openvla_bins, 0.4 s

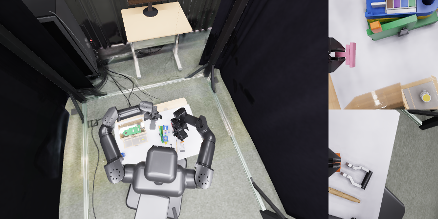R 160 278 1199, 30 79 53, -86 47 -21, 0. L -89 94 1211, -2 38 93, -100 -7 0, 7. Camera 1294, 2 -38 -92

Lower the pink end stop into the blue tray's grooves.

128 128 128 128 128 128 0 146 133 131 128 129 125 0
